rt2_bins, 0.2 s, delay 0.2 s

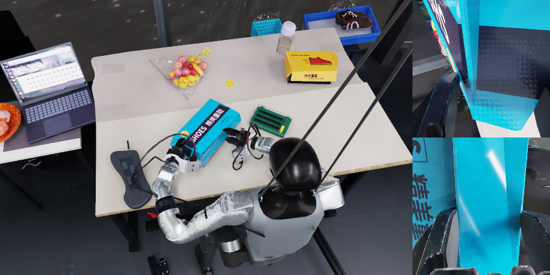R 335 109 83, 57 78 -27, 17 21 96, 40. L 309 277 79, 87 -32 -39, -31 26 -91, 44. Camera -326 255 1088, 55 -6 -84, -11 -99 0

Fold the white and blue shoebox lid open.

0 121 126 128 129 127 139 167 109 120 129 122 131 130 175
